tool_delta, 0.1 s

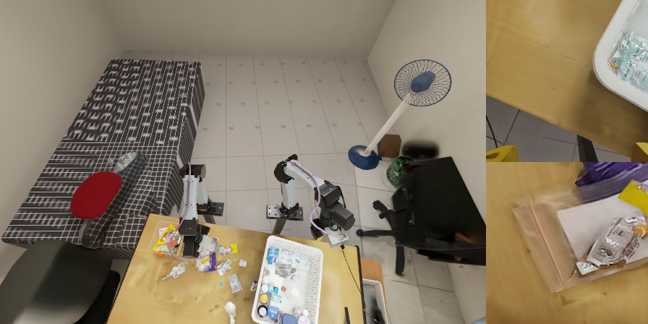R -207 1173 274, 8 100 -1, -33 2 -94, 92. L 352 1005 263, 11 91 -40, -96 0 -28, 55. Camera 1269, 0 84 54, 100 0 0

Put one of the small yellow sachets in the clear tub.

R541491508500500485501 L500500500500500500501
